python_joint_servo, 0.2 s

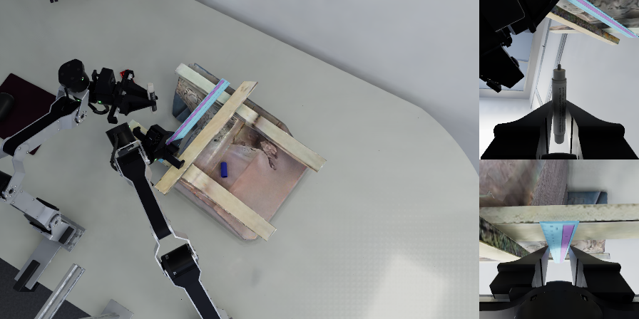R joints 58 132 121 -52 43 55, 386 96 183, 74 -9 -66, 13 99 0, 28. L joints 5 96 61 33 73 -13, 409 157 321, 38 -92 -1, 89 37 -26, 15. Camera 119 -276 1290, 26 16 -95, 50 -86 -1
right.servo_j([1.020, 2.310, 2.106, -0.916, 0.756, 0.959])
right.gripper.move(0.028)
left.servo_j([0.096, 1.672, 1.064, 0.570, 1.266, -0.227])
left.gripper.move(0.015)

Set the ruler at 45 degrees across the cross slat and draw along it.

right.servo_j([1.018, 2.293, 2.134, -0.948, 0.745, 0.951])
right.gripper.move(0.013)
left.servo_j([0.092, 1.667, 1.063, 0.568, 1.266, -0.223])
left.gripper.move(0.000)
